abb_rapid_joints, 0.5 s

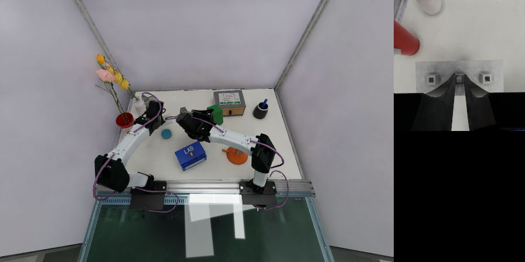R joints 60 104 90 -31 70 -44, 342 -47 282, 94 -26 -23, -21 10 -97, 3. L joints -19 77 61 -31 -28 -27, 351 259 190, 72 25 -64, 33 -94 1, 16. Camera -170 0 962, 50 3 -87, 0 -100 -3
T_ROB_R: MoveAbsJ [60.2,104.1,89.7,-30.7,70.4,-44.2], vmax, fine, tool0;
T_ROB_R: g_MoveTo 3.2;
T_ROB_L: MoveAbsJ [-18.7,76.6,61.4,-31.0,-28.1,-26.6], vmax, fine, tool0;
T_ROB_L: g_MoveTo 15.9;

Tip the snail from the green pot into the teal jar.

T_ROB_R: MoveAbsJ [62.3,104.6,84.4,-14.0,80.6,-58.9], vmax, fine, tool0;
T_ROB_R: g_MoveTo 0.0;
T_ROB_L: g_MoveTo 0.0;
